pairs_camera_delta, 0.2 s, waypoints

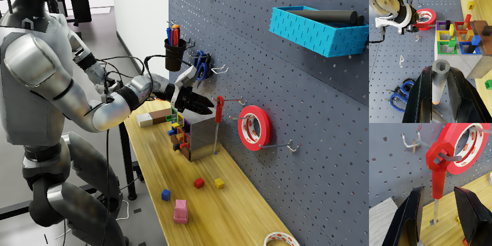R 68 -41 795, 93 37 1, -20 53 -83, 33. L -149 -79 955, 83 31 -47, -1 85 53, 15. Camera 605, 0 -84 -55

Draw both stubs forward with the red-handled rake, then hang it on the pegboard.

R: position x=-1 y=-1 z=+1 rotation rx=-0.2 ry=+0.1 rz=+0.0 grip=+1 | L: position x=+0 y=+0 z=+0 rotation rx=+0.0 ry=+0.0 rz=+0.0 grip=-15
